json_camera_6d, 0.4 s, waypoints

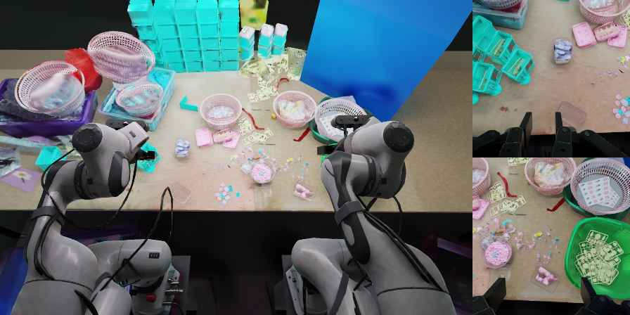R 339 -18 908, -3 7 100, 100 -2 3, 88. L -333 0 931, 1 12 99, 100 5 -2, 31. Camera 1146, 0 -52 -85
{"right": {"position": [0.339, -0.018, 0.908], "rotation": [-0.020, -0.997, 0.071, 0.999, -0.018, 0.028], "gripper": 0.088}, "left": {"position": [-0.333, 0.000, 0.931], "rotation": [0.050, -0.991, 0.124, 0.999, 0.048, -0.017], "gripper": 0.031}}

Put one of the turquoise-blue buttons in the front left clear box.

{"right": {"position": [0.339, -0.018, 0.908], "rotation": [-0.020, -0.997, 0.071, 0.999, -0.018, 0.028], "gripper": 0.088}, "left": {"position": [-0.199, 0.046, 1.014], "rotation": [0.187, -0.949, 0.252, 0.982, 0.172, -0.082], "gripper": 0.031}}
